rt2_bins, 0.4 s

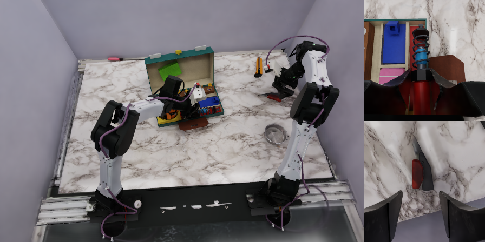R 461 -444 66, 12 29 -95, 93 -37 1, 67. L 375 -44 57, 11 -86 -50, -99 -14 2, 33. Camera -127 40 890, 48 -1 -88, -5 -100 -2

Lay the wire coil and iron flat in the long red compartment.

0 129 128 128 127 128 128 61 128 128 128 128 129 128 255
